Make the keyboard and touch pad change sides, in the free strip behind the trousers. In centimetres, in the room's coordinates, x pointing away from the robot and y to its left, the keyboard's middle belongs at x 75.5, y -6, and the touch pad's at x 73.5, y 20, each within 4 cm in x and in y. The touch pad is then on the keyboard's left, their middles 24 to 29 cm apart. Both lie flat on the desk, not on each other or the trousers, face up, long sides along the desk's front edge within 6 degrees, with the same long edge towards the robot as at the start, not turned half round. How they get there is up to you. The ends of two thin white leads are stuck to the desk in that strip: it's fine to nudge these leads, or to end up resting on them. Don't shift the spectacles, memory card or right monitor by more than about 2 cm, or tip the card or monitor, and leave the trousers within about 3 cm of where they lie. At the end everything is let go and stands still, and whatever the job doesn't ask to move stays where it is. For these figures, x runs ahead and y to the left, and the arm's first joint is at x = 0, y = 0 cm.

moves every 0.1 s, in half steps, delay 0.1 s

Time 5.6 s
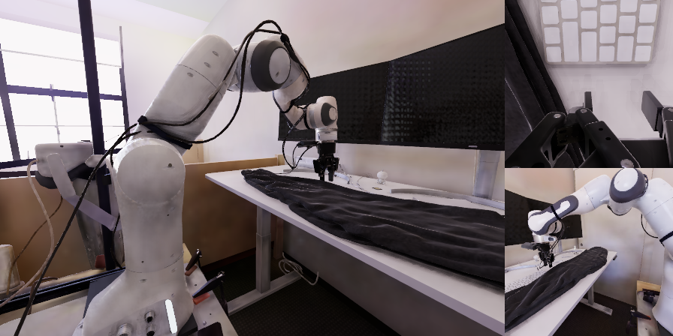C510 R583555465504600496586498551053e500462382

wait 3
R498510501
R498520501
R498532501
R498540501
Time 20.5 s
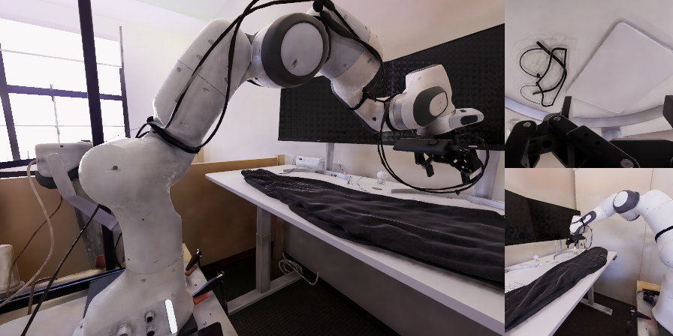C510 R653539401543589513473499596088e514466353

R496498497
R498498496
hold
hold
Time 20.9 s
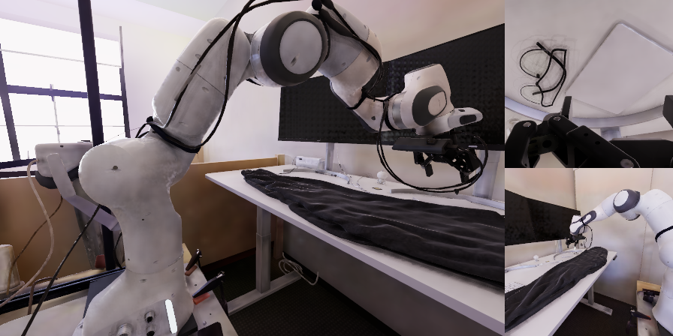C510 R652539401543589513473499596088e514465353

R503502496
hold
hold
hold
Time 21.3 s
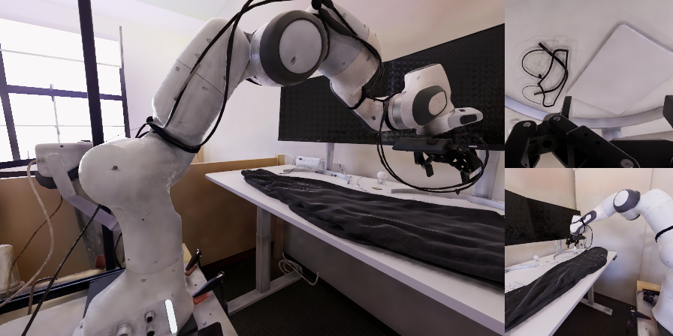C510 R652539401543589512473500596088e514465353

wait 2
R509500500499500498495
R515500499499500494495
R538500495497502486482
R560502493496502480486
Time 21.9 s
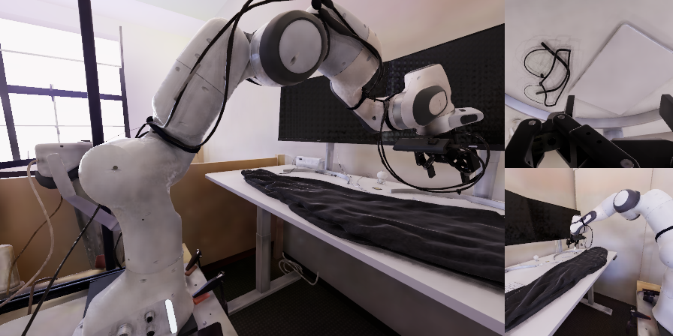C510 R653539400544589511473501596082e514465353

R588510491494504469466
R613520491495504462476
R635532493495504457460
R647542495497504456462
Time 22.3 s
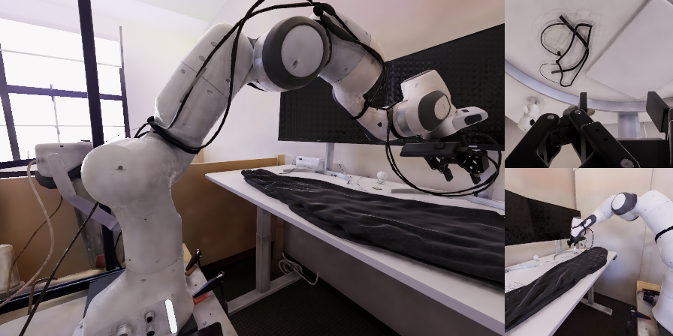C510 R662539396556582506476510596057e516469355

R648556497498504455460
R648566499499506457462
R618564504501504465467
R592556509502502474477
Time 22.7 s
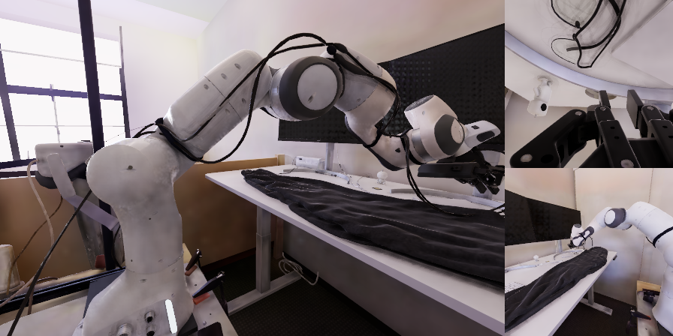C510 R679546393571571502481517597019e524483358

R562546514503500480486
R544536510503500485495
R532532508503500489500
R524534507502500492500
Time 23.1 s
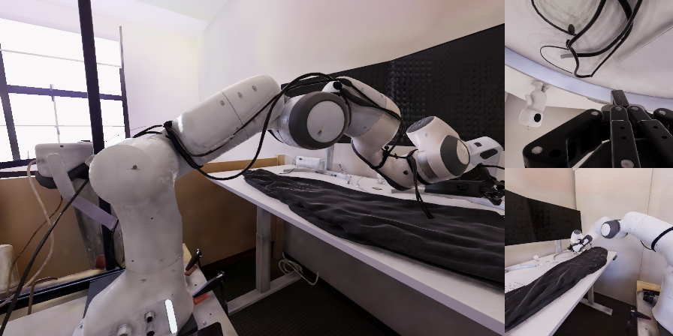C510 R686554394575566502482518597000e529496361

R519530506502500492500
R519528506503500494500
R516524505503500494500
R516522505503500494500
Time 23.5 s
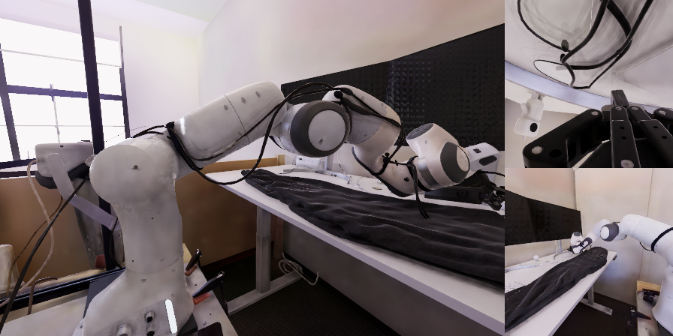C510 R687558394576565501483518597000e530500361

R515520503503500494500
R514518504503500494500
R513520502
R513520502
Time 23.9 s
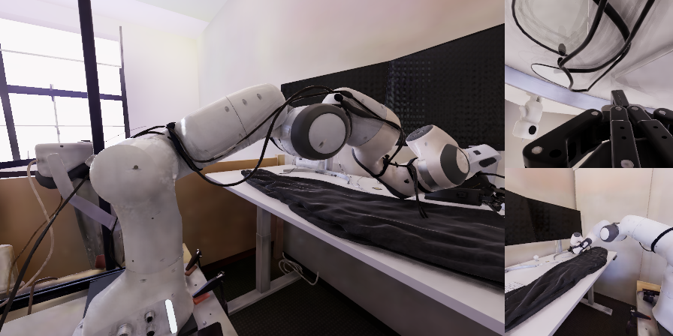C510 R687559394576565501483518597000e530501361

R513520502
R513520502
R513520502
R509520500
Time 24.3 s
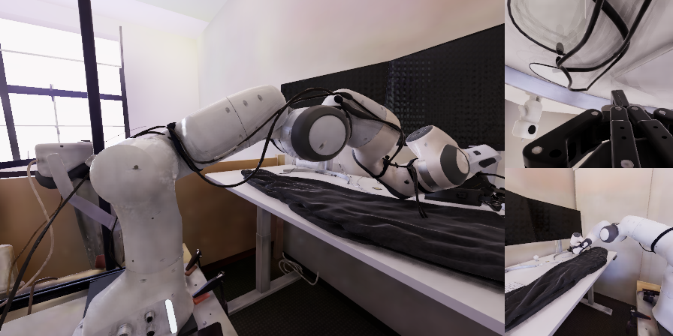C510 R688559395576564502483517597000e530503361

R506518499
R504514498
R500514496
R500504496
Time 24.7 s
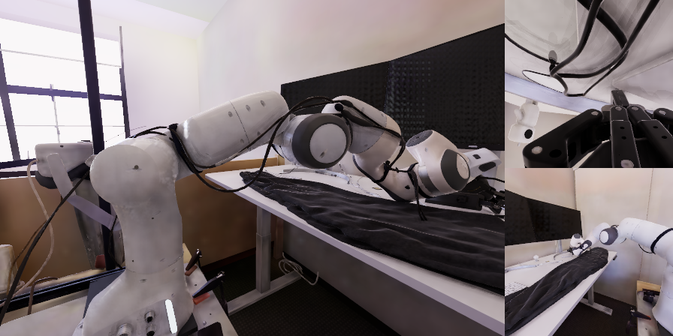C510 R689561395578562503483517597000e531506361

R495504496
R493504495
R493504495498502505500
R493504495498502505500
R491502496498500508500
R490500499497500511500
R484502500498498517500
R480502502497494524500
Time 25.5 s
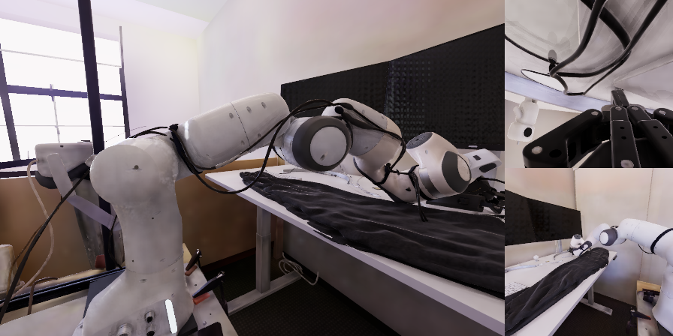C510 R689561395579562503483517597000e531507361

R471504502497492531500
R465504503497492536500
R458504507497494536500
R451504511498494538500
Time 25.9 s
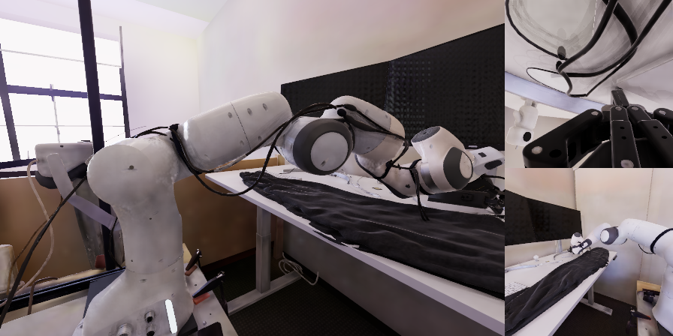C510 R688561394574567504480517596000e531506360

R444504514497494536500
R439504517499494535500
R434504520499494535500
R428504523499494535500
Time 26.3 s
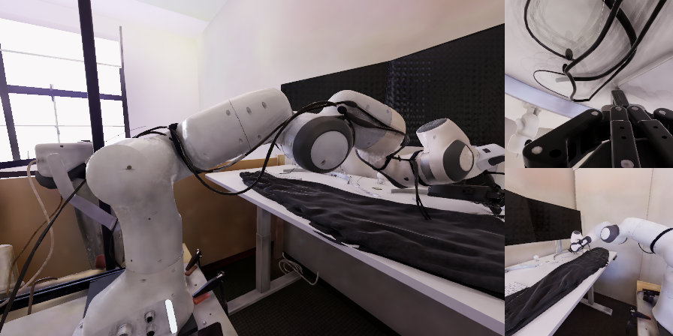C510 R686561393567574503479516596000e531504359

R423504526499492537500
R418504529501492536500
R414504531501492536500
R410504531500492534500
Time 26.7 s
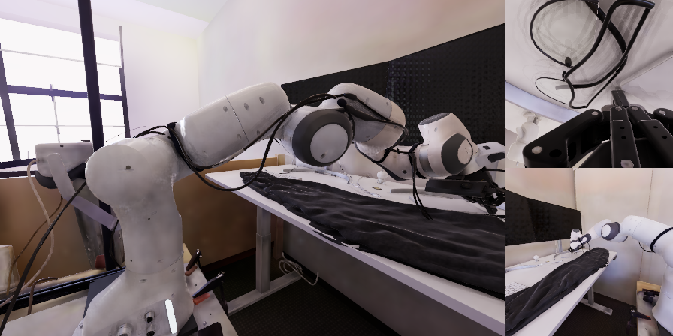C510 R682561393561579502478515596000e530501359

R406504533500492534500
R405504534501492536500
R403504535501492536500
R401504536501490536500
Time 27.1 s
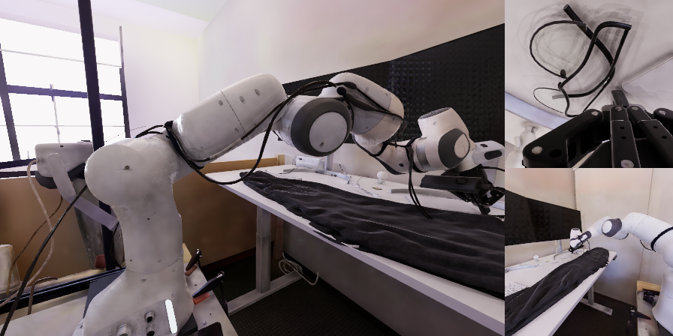C510 R677561394555583501478514597000e529496359

R400504538500490534500
R397504540500490534500
R397502540500490534500
R398502542502490533500
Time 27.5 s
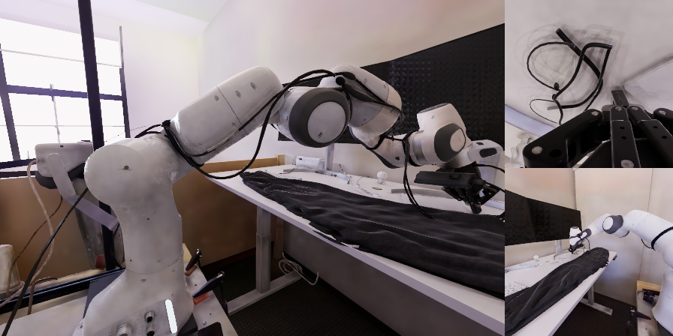C510 R672561395549587500477513597000e528491359

R406500540502490529500
R414498538503490526500
R423498535502490524500
R429498532503490521500
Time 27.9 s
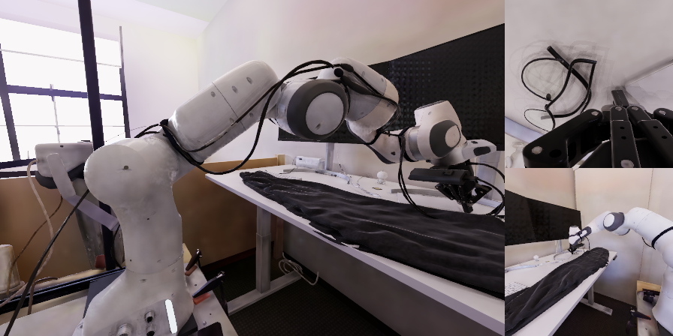C510 R667561396544590500476512596000e526488359

R435498531503490519500
R437498530503490519500
R439498531503490519500
R441498530503490519500
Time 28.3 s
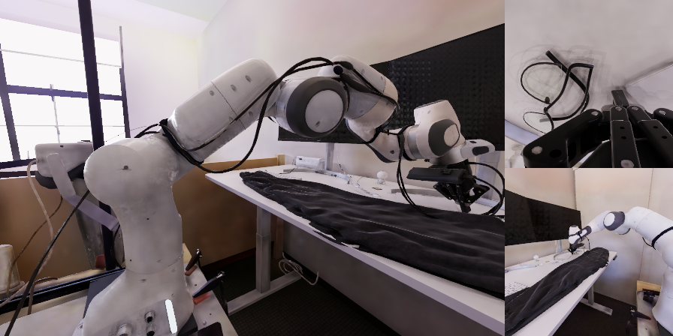C510 R666561396543590500476512596000e526487358

R441498530503490519500
R441498530503490519500
R441488530502490517500
R444478531502490517500
R441448534503488519514
R443418538505486518500
R430394563508472514520
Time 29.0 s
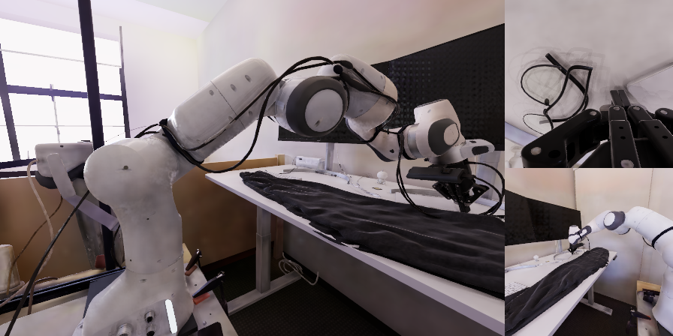C510 R665561397541591500476511596007e526486358

R422374586513460511511
R405386606515448510532
R389408615516440509526
R382434619515436510540
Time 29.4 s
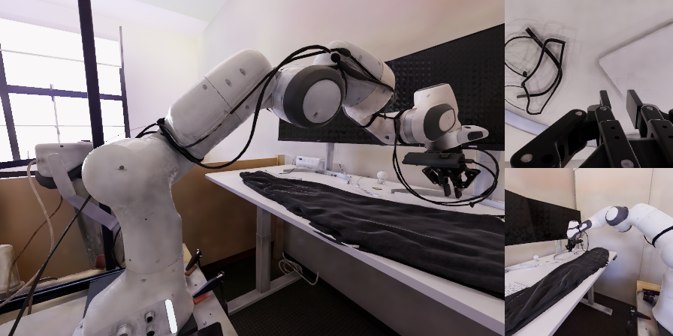C510 R661550406539591511462505592026e524481357

R382450621515434508539
R393458613515440506540
R403462603513446502536
R419462581510458501532
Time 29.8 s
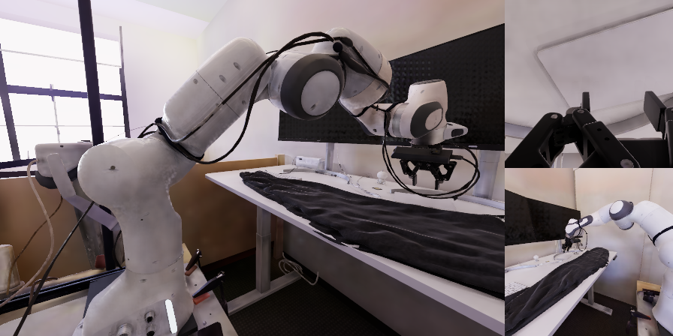C510 R650548420531591527440497580061e522477354

R431460565507466501523
R444456548504476500514
R452454537504480500505
R456454533504484500500
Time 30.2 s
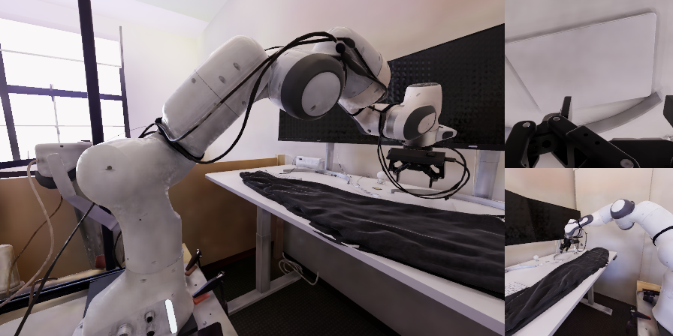C510 R646549426527591532432495573089e521476353

R457454530504486500500
R459456529503486501500
R457456530502486499500
R462458525500488500500
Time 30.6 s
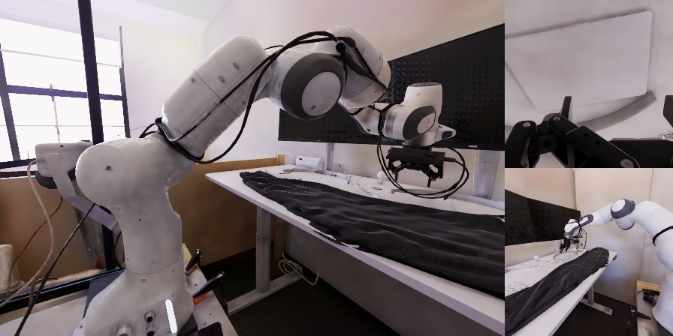C510 R645548427526590534430493571088e521476353

R469466514499492498500
R480476504
R488490495
R497500495
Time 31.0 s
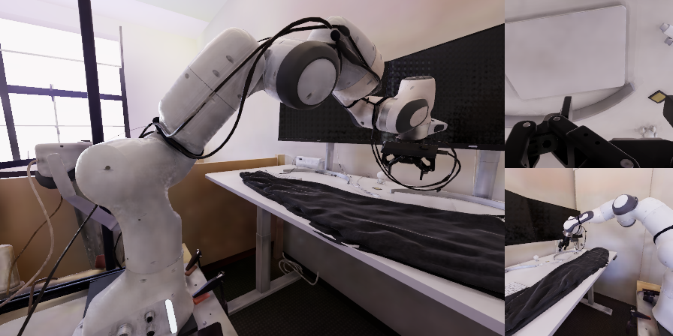C510 R641543430525590536427494568088e519472352

R503504496
R505504502
R506502503
R507500505
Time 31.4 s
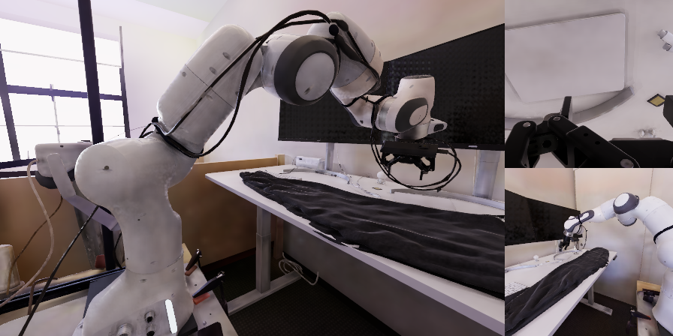C510 R640543429525590535427494568088e518471352

R507500505
R507500505
R507500505
R507500505
R507500505
R507500505
R506502506
R506502506
R505502504
R504500503
hold
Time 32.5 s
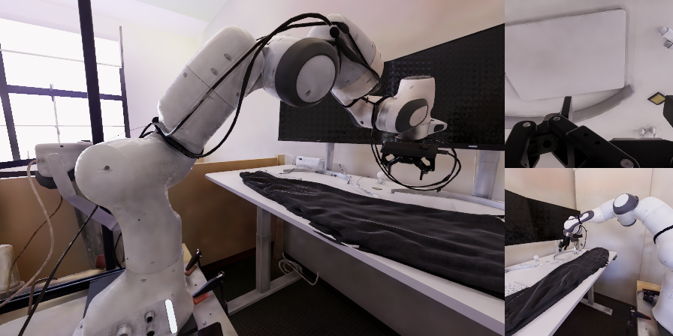C510 R641543430525590535427494568088e518471352

hold
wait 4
R507502501501498497500
R515504503504498495500
R542510511510494485500
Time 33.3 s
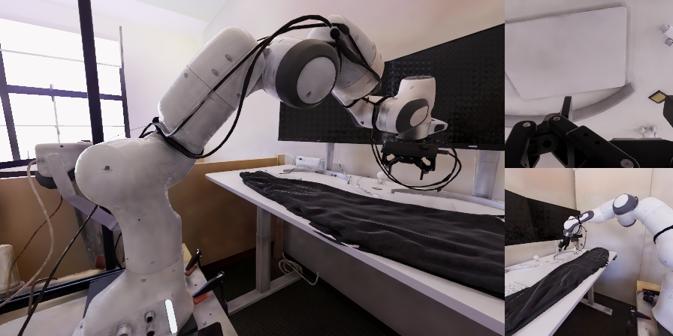C510 R641543430526590536427494568088e519472352

R566516521517490477500
R597526532528486469491
R619534538536484462491
R625548537541486462489
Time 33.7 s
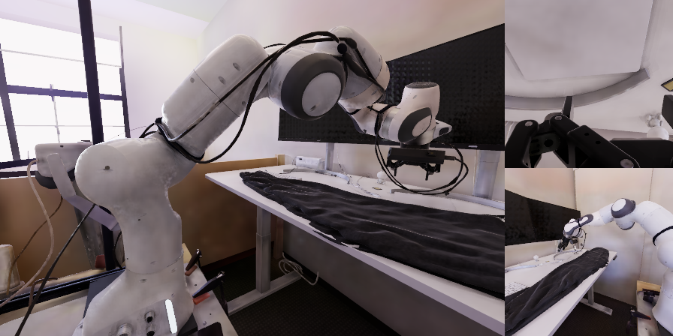C510 R650544433534583544424497564083e522478352

R625558532542486464500
R594552522531492474500
R567540514523496483500
R541528509515498490500
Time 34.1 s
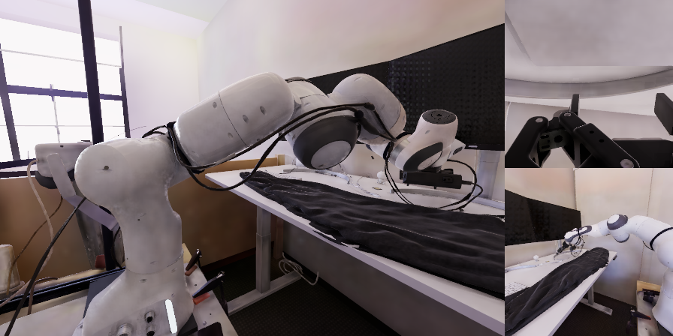C510 R664554437542569558419500559075e530496352

R525516512510498493500
R514510513506500494500
R510512510504500495500
R507510510
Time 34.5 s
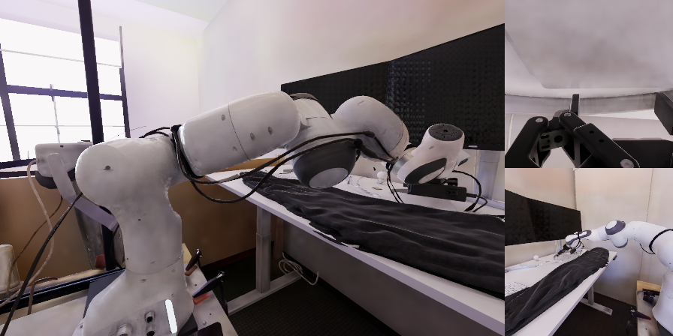C510 R667560437543566561419499559075e531505354

R507510508
R507506508
R507502508
R502498504
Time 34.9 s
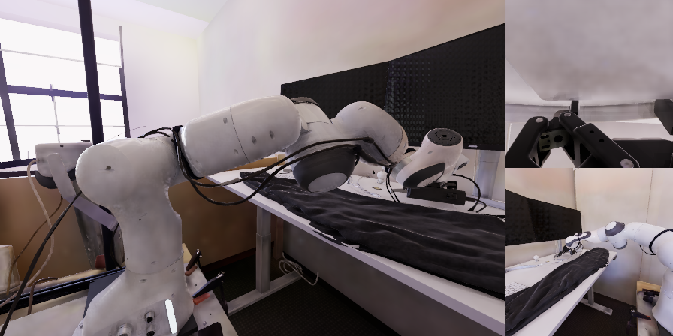C510 R668562437544566561419499559075e532506354

R497496499
R493496490497500499500
R488496482496502502500
R481496469489510506500
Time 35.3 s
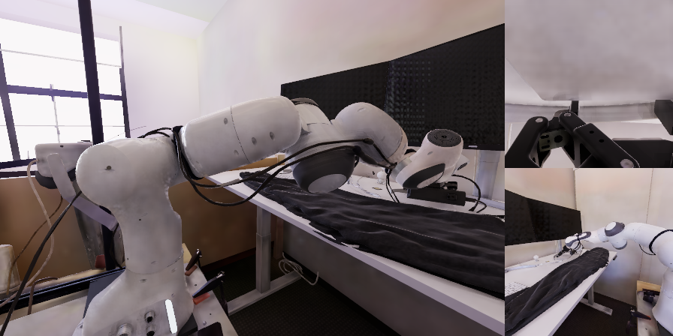C510 R668562437544565561419499559075e532506354

R476498461483516511500
R469498451479520516500
R464500447476522518500
R460500444475524521500
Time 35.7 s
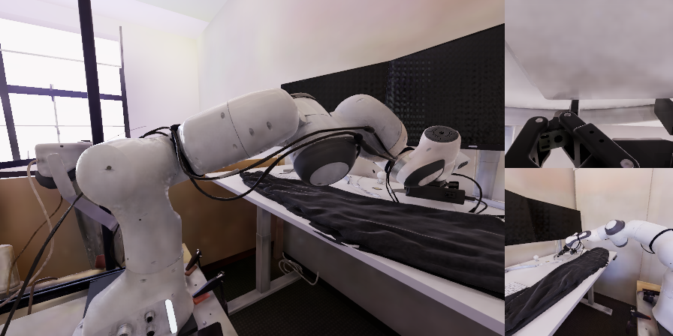C510 R667562434546569556423499564075e531502354

R458502443473526522500
R455504442472522524500
R450506441473520526500
R447506440473518526500
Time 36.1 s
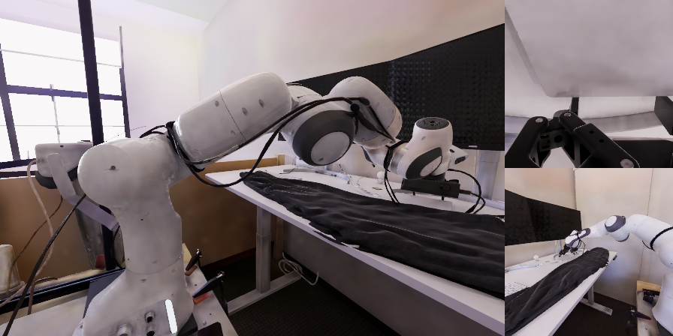C510 R665562430545577545430499572075e529495355

R446506438471516527500
R446506438471516527500
R444506439471514527500
R444504444473512526500
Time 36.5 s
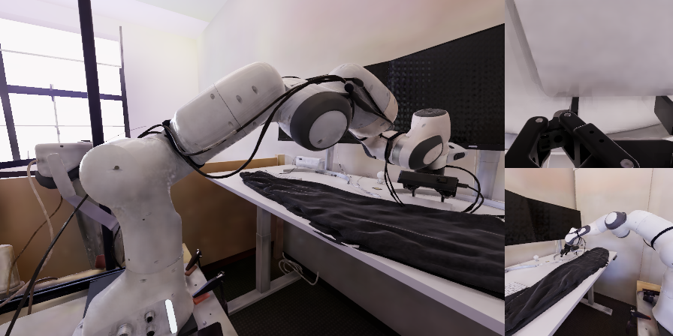C510 R660562424538586535435498576075e527490356

R442504447473508526500
R439502451473506526500
R440502453475504525500
R444500455477504521500
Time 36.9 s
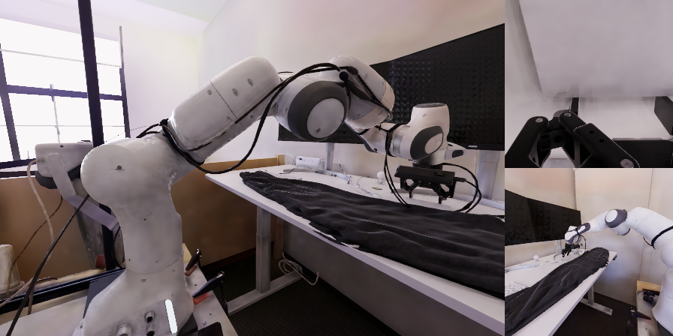C510 R654563420529592526437498577075e526486357

R449500457480504518500
R458498461482504512500
R465498465485504510500
R469498469488504507500
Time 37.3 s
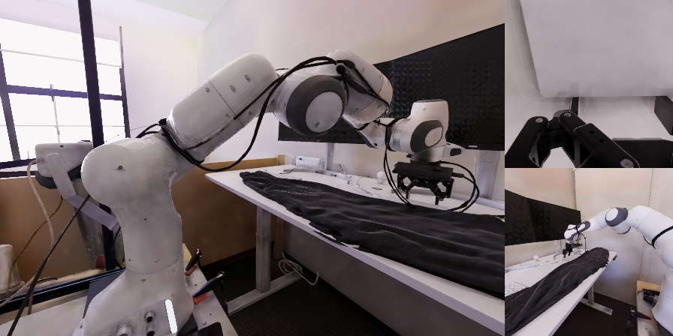C510 R649563418522595521437497577075e525484358

R475498470489504506500
R476498472489504506500
R476498472489504506500
R476498472489504504500
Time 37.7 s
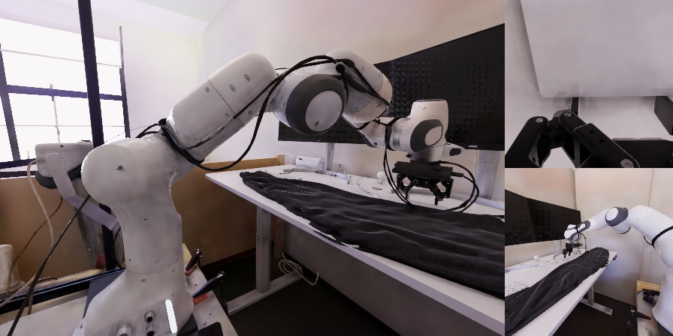C510 R648564417521596520437498577075e525484358

R480498477490502503500
R484498484494502501500
R489500492
R495500498
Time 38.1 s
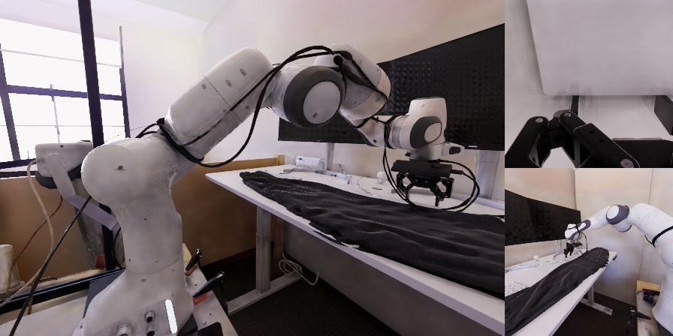C510 R646563414520597516438500578075e523481357

hold
R504502503
R504504503
R504504503
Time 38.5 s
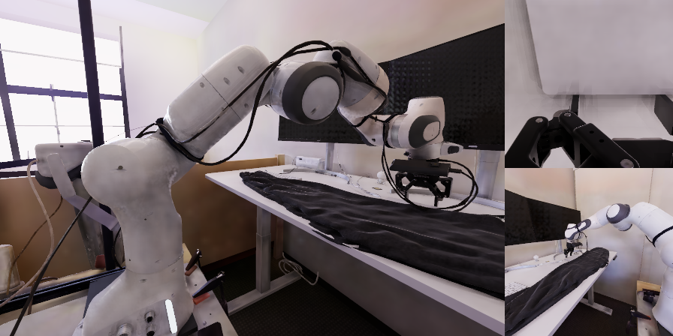C510 R645563414520597515438500579075e523480357

R504504503
R505502502
R505502502
R505502502
R504502503
R505502504
R505500504
R503500505
R503500505
R503500505
R503500505
R505500504
R504500503
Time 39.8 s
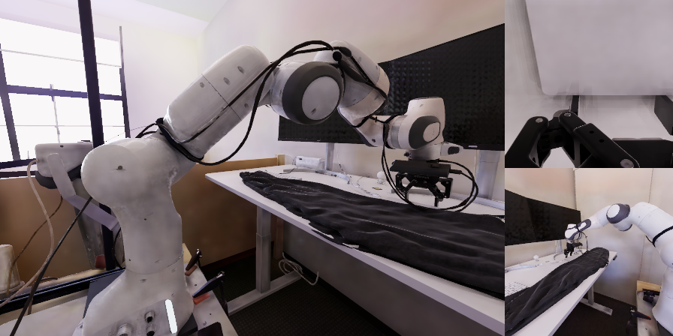C510 R645563414520597515438500579075e523480357

R504500503
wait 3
R504486500
R504474500
R501454490499514503500
R497440479498530505500
